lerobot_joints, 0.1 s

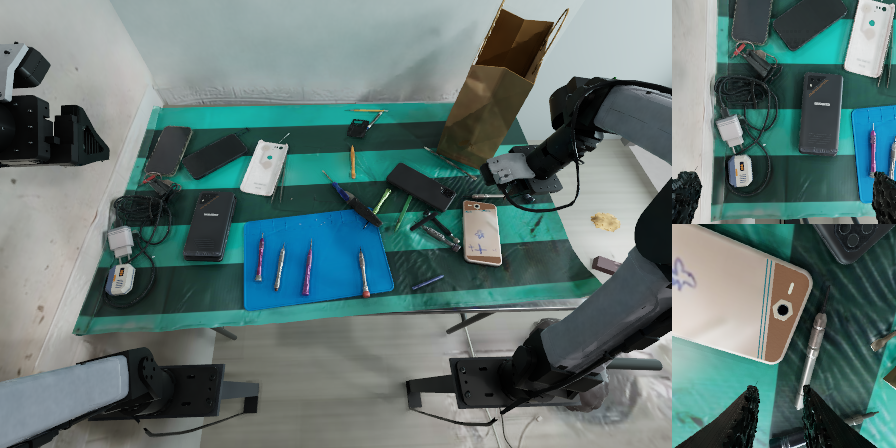R joints -13 109 83 -61 -9 -114, 359 -369 73, 7 13 -99, 98 16 9, 26. L joints 13 78 98 -85 7 10, 273 352 301, 45 -2 -90, 2 -100 3, 93. Camera -5 14 609, 48 -3 -88, -3 -100 1
{"right_j1.pos": -13.5, "right_j2.pos": 109.0, "right_j3.pos": 82.8, "right_j4.pos": -61.3, "right_j5.pos": -8.6, "right_j6.pos": -113.6, "right_grip.pos": 28, "left_j1.pos": 12.6, "left_j2.pos": 77.6, "left_j3.pos": 98.0, "left_j4.pos": -84.8, "left_j5.pos": 7.4, "left_j6.pos": 9.5, "left_grip.pos": 99}

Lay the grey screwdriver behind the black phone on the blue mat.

{"right_j1.pos": -17.0, "right_j2.pos": 116.1, "right_j3.pos": 91.8, "right_j4.pos": -61.9, "right_j5.pos": -12.2, "right_j6.pos": -110.4, "right_grip.pos": 29, "left_j1.pos": 12.6, "left_j2.pos": 77.6, "left_j3.pos": 98.0, "left_j4.pos": -84.8, "left_j5.pos": 7.4, "left_j6.pos": 9.5, "left_grip.pos": 100}
